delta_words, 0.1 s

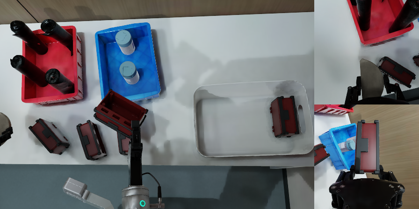R -115 649 101, -9 29 95, 27 -92 30, 46. L -492 701 118, 11 84 53, 99 -4 -15, 45. Camera 861, -9 96 25, 100 9 0

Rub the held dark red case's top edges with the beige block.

R right 12 near 1 tipnear 2 cw 2 tipleft 2 close 46 L left 13 down 18 tipnear 2 cw 1 tipleft 1 close 5
